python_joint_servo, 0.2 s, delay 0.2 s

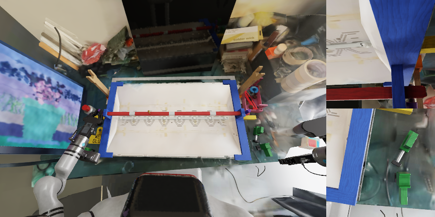R joints -10 52 -82 -106 -96 -97 174, 147 -458 153, -8 -2 -100, 20 -98 1, 36. L joints 34 -111 82 100 75 37 80, 351 349 151, 94 -17 -31, 18 98 2, 13. Camera 146 -4 750, 35 6 -94, 2 -100 -6
right.servo_j([-0.169, 0.912, -1.425, -1.848, -1.682, -1.696, 3.045])
right.gripper.move(0.036)
left.servo_j([0.599, -1.931, 1.424, 1.738, 1.303, 0.650, 1.404])
left.gripper.move(0.013)

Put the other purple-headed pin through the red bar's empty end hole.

left.servo_j([0.594, -1.935, 1.431, 1.710, 1.274, 0.646, 1.444])
left.gripper.move(0.000)
